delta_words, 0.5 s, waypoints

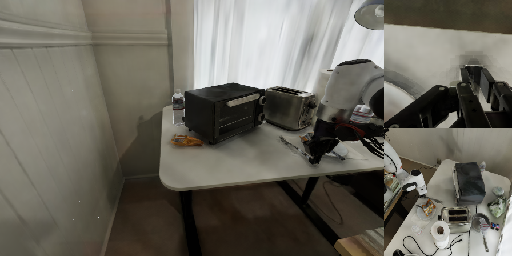R 461 391 505, 1 100 0, -98 1 -22, 19. Camera 413, 0 46 89, 100 0 0

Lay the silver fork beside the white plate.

R left 4 down 4 away 1 tipleft 1 close 19
